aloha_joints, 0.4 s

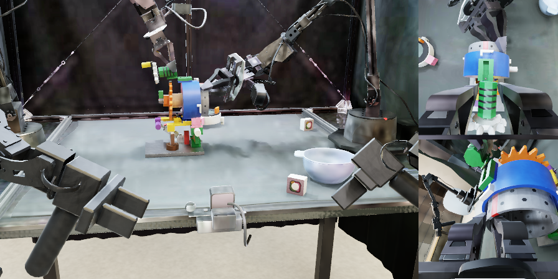R joints -29 9 36 -78 -59 -76, 44 -16 175, -51 83 -24, 55 9 -83, 3. L joints 11 -9 14 -6 58 10, 62 72 229, 1 -47 -88, -100 -3 1, 24. Camera -1022 106 369, 95 -11 -30, -12 -99 0
[0.190, -0.161, 0.240, -0.103, 1.017, 0.181, 0.40, -0.499, 0.153, 0.634, -1.359, -1.036, -1.322, 0.06]

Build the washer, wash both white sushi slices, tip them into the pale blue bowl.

[0.190, -0.154, 0.237, -0.098, 1.028, 0.180, 0.00, -0.499, 0.153, 0.634, -1.359, -1.036, -1.322, 0.00]
